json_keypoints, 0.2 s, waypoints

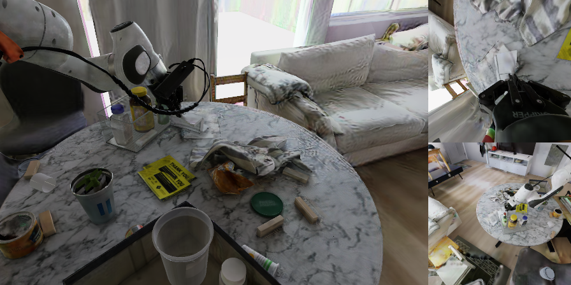R 859 83 95, 40 -16 -90, -91 2 -41, 9. Camera 235 -514 571, 67 47 -58, 58 -81 1
{"arm": {"points": [810.0, 102.5, 203.0, 871.7, 82.6, 101.0, 845.3, 83.4, 89.0]}}

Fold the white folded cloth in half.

{"arm": {"points": [769.1, 96.5, 191.1, 826.5, 76.9, 87.0, 808.0, 77.2, 78.7]}}
